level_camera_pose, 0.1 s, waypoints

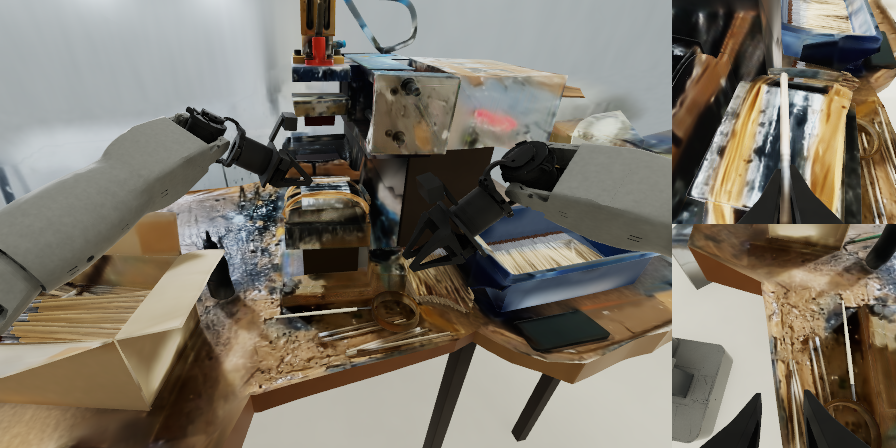R 125 323 420, -74 66 -12, -17 0 99, 26. L -60 281 625, 81 53 25, 30 0 -95, 5. Base. Camera 558, 0 52 85, 100 -1 0
R531581355426566488483500599026 L485570406581553525530500405005 B500500500

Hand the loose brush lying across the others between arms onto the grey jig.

R531581355426566488484500599025 L485571407580554525530499405018
